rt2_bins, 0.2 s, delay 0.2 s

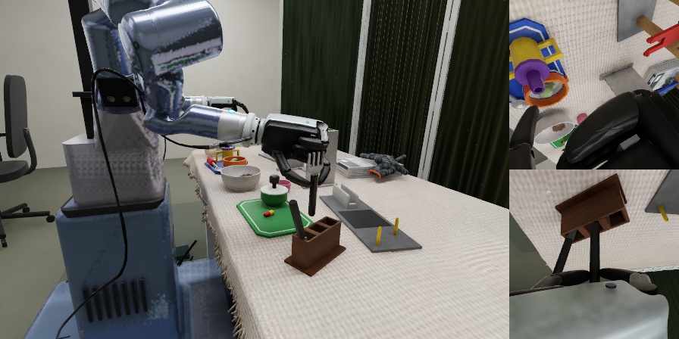R 320 -393 132, 8 -64 -76, 100 1 9, 11, tips -11 80 129, -9 115 135, -16 85 83, -34 84 78, -53 89 76. L 341 317 169, 40 -54 -74, 89 5 45, 104, tips 19 35 127, 20 156 135, 23 85 77, 39 86 69, 57 92 62. Camera 102 -782 286, 27 92 -28, 96 -28 0

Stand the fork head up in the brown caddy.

0 131 125 129 110 136 124 255 128 128 128 128 128 128 128 128 128 128 128 128 128 128 128 128 128 128 128 128 128 0 128 128 128 128 128 128 128 128 128 128 128 128 128 128 128
